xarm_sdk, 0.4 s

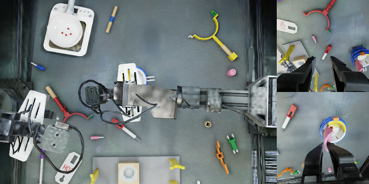R 47 18 144, 10 1 -99, 99 7 10, 6. L -43 227 233, -8 -25 -96, 96 -28 -1, 24. Camera 0 7 849, 7 0 -100, 0 -100 0
right.set_servo_cartesian([46.9, 18.1, 143.5, 174.2, 0.0, 94.3])
right.set_gripper_position(86)
left.set_servo_cartesian([-42.7, 226.8, 232.9, -179.6, 15.5, 74.1])
left.set_gripper_position(339)

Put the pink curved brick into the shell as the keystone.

right.set_servo_cartesian([48.3, 17.6, 110.2, 175.1, 0.0, 93.4])
right.set_gripper_position(0)
left.set_servo_cartesian([-42.7, 226.9, 232.8, -179.6, 15.3, 74.2])
left.set_gripper_position(352)
